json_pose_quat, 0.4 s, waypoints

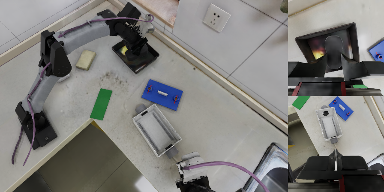R 371 -210 183, 33 70 -64, 94 -33 12, 2. L 585 336 65, 52 -12 -85, -20 -98 1, 47. Camera 284 -114 725, 24 30 -92, 79 -61 0
{"right": {"position": [0.371, -0.210, 0.183], "rotation": [0.199, -0.724, -0.542, -0.377], "gripper": 0.002}, "left": {"position": [0.585, 0.336, 0.065], "rotation": [0.033, 0.957, -0.094, 0.274], "gripper": 0.047}}

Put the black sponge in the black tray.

{"right": {"rotation": [0.200, -0.724, -0.542, -0.377], "gripper": 0.000}, "left": {"position": [0.584, 0.344, 0.047], "rotation": [0.027, 0.961, -0.085, 0.263], "gripper": 0.040}}
